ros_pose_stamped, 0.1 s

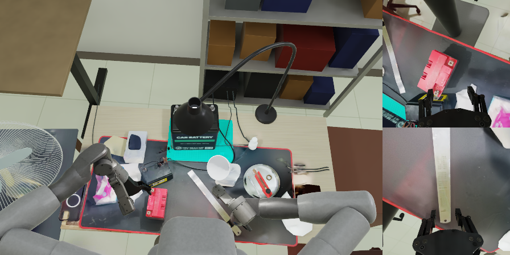R 214 -136 30, -1 -1 -100, 66 -75 0, 41. L 268 227 133, -22 -38 -90, -46 85 -24, 70. Camera 29 24 1251, 44 3 -90, 7 -100 1
right_pose: {position: {x: 0.2140, y: -0.1364, z: 0.0305}, orientation: {x: 0.936, y: 0.353, z: -0.005, w: 0.002}}
right_gripper: {position: 0.0408}
left_pose: {position: {x: 0.2681, y: 0.2268, z: 0.1328}, orientation: {x: 0.216, y: -0.950, z: 0.162, w: 0.155}}
left_gripper: {position: 0.0697}

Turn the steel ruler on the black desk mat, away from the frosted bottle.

right_pose: {position: {x: 0.2161, y: -0.1356, z: 0.0304}, orientation: {x: 0.936, y: 0.353, z: -0.004, w: 0.002}}
right_gripper: {position: 0.0420}
left_pose: {position: {x: 0.2682, y: 0.2268, z: 0.1328}, orientation: {x: 0.216, y: -0.950, z: 0.163, w: 0.155}}
left_gripper: {position: 0.0709}
